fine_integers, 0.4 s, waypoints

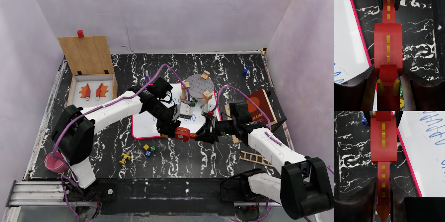R 198 -116 115, 10 91 -41, 97 -18 -15, 17. L 216 -23 123, -22 -67 -71, -98 16 16, 36. Camera -168 12 930, 51 -1 -86, 0 -100 1
19833,-11580,11495,-17001,-12857,-9518,1662,21576,-2320,12322,16248,-17840,4906,3597

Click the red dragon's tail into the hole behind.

19779,-11924,11611,-16828,-12895,-9593,0,21562,-2539,12416,16094,-17840,5027,0
